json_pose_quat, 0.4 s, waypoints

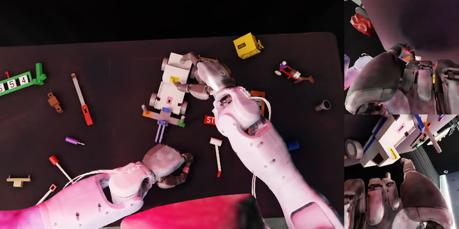R 528 -39 117, 34 63 -70, -92 38 -10, 55, tips -58 -56 201, -54 -122 203, -28 -75 101, -8 -76 93, 11 -84 84. L 255 -22 38, -21 -46 -86, 92 -40 -2, 14, tips -44 84 192, -44 106 191, -28 79 96, -7 80 91, 12 87 82. Camera 240 24 946, 20 -2 -98, -11 -99 0
{"right": {"position": [0.528, -0.039, 0.117], "rotation": [0.345, -0.530, 0.755, 0.173], "gripper": 0.055, "thumb": [-0.058, -0.056, 0.201], "index": [-0.054, -0.122, 0.203], "middle": [-0.028, -0.075, 0.101], "ring": [-0.008, -0.076, 0.093], "little": [0.011, -0.084, 0.084]}, "left": {"position": [0.255, -0.022, 0.038], "rotation": [0.140, 0.804, 0.532, -0.225], "gripper": 0.014, "thumb": [-0.044, 0.084, 0.192], "index": [-0.044, 0.106, 0.191], "middle": [-0.028, 0.079, 0.096], "ring": [-0.007, 0.080, 0.091], "little": [0.012, 0.087, 0.082]}}

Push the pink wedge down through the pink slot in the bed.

{"right": {"position": [0.528, -0.039, 0.116], "rotation": [0.343, -0.530, 0.756, 0.175], "gripper": 0.057, "thumb": [-0.058, -0.057, 0.201]}, "left": {"position": [0.278, -0.023, 0.039], "rotation": [0.150, 0.761, 0.597, -0.208], "gripper": 0.000}}
